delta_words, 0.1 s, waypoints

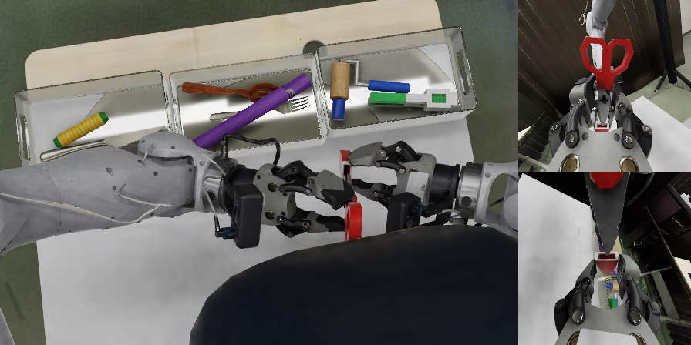R 134 882 145, -93 30 22, 2 -55 84, 36. L 104 773 75, 94 -25 -23, -7 50 -86, 27. Camera 1117, 0 99 16, 100 0 0

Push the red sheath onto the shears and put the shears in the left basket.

R right 1 up 8 near 5 tipaway 0 close 36 L up 1 near 1 tipaway 0 close 27
